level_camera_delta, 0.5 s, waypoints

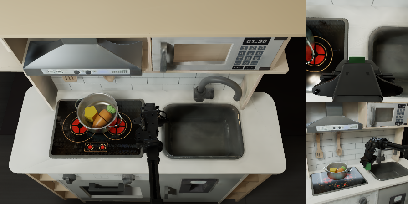R -20 804 355, -1 94 34, 100 0 2, 26. Camera 869, -2 89 46, 100 2 0

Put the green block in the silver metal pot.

R433462522506466498474
